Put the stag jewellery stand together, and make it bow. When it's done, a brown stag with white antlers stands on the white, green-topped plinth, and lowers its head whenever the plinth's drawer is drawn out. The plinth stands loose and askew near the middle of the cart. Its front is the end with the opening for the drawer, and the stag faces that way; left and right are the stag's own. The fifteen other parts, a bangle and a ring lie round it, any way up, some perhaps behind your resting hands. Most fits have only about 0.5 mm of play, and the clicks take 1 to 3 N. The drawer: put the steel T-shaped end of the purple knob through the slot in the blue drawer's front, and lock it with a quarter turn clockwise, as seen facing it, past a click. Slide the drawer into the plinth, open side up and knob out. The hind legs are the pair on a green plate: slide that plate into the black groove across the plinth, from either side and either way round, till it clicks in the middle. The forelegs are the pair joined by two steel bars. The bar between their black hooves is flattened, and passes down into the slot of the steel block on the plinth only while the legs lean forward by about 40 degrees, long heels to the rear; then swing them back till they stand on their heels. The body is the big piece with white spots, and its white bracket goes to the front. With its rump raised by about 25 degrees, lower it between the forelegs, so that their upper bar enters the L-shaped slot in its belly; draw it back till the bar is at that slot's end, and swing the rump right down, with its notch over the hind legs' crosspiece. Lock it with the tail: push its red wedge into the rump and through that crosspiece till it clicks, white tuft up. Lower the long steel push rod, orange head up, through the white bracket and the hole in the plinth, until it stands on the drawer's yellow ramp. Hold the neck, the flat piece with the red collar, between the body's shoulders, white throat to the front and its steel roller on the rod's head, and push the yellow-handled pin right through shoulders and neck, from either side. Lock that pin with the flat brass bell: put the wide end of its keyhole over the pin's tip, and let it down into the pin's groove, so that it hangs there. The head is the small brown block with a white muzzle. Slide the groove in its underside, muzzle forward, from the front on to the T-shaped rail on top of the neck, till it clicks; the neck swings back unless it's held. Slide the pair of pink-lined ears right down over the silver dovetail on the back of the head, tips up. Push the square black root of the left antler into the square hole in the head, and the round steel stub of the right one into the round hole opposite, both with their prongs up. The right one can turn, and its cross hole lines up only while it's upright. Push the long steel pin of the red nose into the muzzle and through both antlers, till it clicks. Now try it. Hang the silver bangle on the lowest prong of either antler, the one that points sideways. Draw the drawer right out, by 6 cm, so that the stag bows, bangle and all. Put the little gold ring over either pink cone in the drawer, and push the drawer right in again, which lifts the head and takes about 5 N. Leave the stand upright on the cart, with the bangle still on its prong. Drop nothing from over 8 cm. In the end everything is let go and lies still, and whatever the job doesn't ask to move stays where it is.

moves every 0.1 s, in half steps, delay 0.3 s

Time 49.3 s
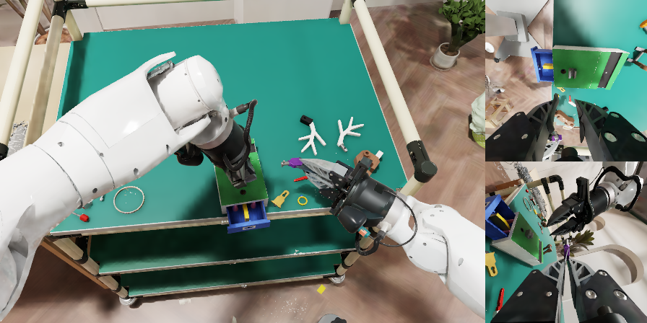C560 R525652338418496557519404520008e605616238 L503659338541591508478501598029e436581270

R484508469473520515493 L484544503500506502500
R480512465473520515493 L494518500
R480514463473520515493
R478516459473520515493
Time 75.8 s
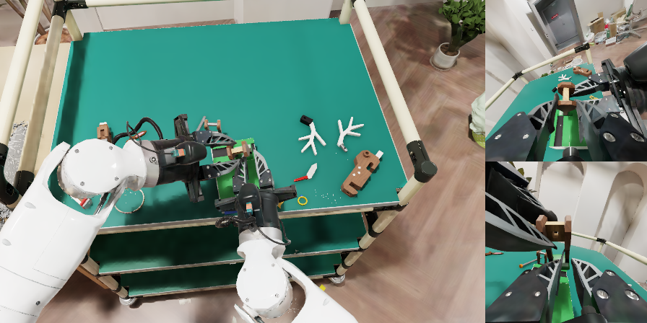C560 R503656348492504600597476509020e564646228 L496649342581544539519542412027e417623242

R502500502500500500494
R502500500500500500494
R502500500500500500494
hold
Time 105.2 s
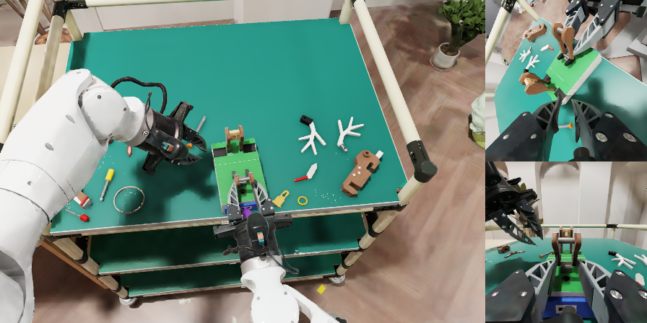C560 R499668339482504598598501518034e567646223 L479665353555582517447550431019e429598265

R500506500
hold
hold
hold
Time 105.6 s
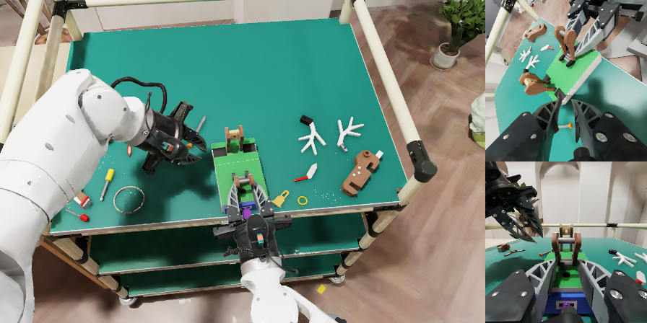C560 R499670339482503598598501518034e566646223 L479665353555582517447550431019e429598265

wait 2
R500500502486500497490
R500500502474498495490
R500498502470498494490
R500498502468500494490
R500498502468500494490
R500498502468500496490
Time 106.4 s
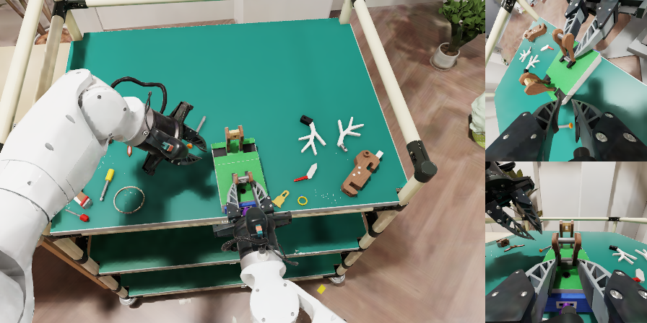C560 R499670340482516597598500518034e567646223 L479665353555582517447550431019e429598265

R500500504468500496490
R500500504468500494490
R500500504468500494490
R500500504468500496490
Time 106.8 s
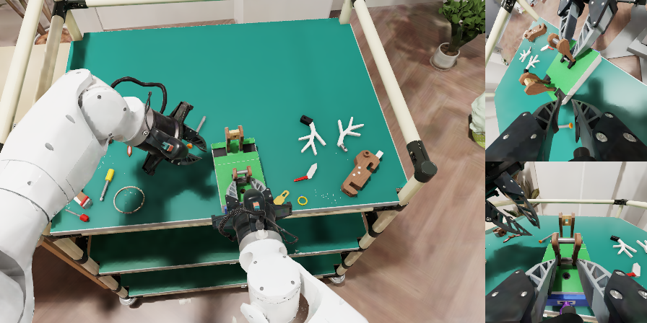C560 R499670341483539590598501518034e566646226 L479665353555582517447550431019e429598265

R500500504468500496490
R502500504468500494490
R502500504482500497490
hold
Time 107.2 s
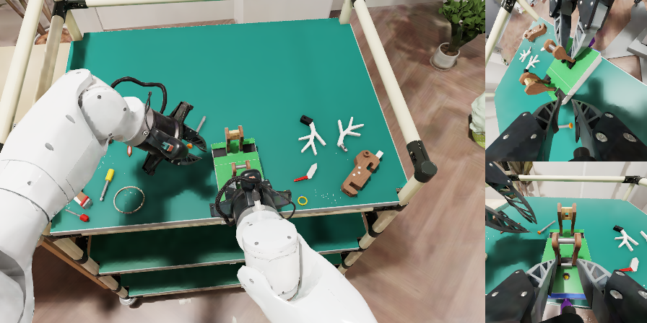C560 R499670341485560578598501518034e561645231 L479665353555582517447550431019e429598265

hold
hold
R502500502500502500514
R502500502500500500513
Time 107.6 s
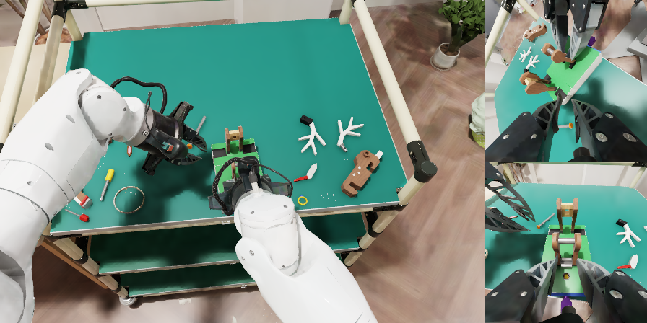C560 R499671341486569571598501519034e556644234 L479665353555582517447550431019e429598265

R502500500500500500511
hold
hold
hold
hold
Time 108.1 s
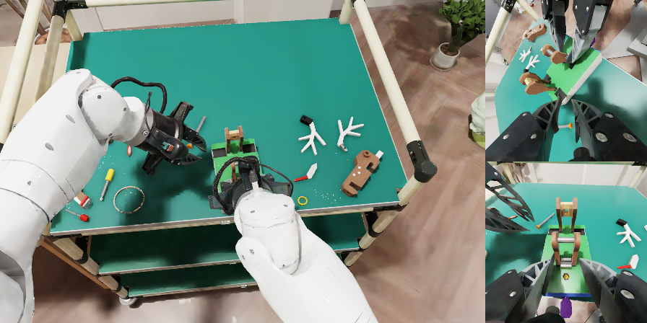C560 R499671342486569571598501518046e556644234 L479665353555582517447550431019e429598265

R505482482502506500500
R510462466502512502500
R526462463502522504500
R548470471502534504500e486510471
R561486477502534504500e503506478
R563494483502528502500
